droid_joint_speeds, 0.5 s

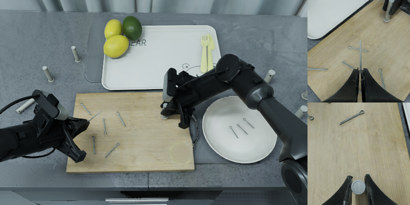R joints 23 114 -92 42 63 -84, 366 -6 61, -1 63 -77, 100 0 -1, 13. L joints 1 63 -47 -45 49 66, 277 182 139, 54 -51 -67, -69 -72 -1, 2. Camera 5 11 705, 51 2 -86, 3 -100 -1

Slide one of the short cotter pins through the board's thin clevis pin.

[0.22, -0.41, 0.53, -0.21, -0.60, 0.77, 1.00, 0.00, 0.00, 0.00, 0.00, 0.00, 0.00, 1.00]
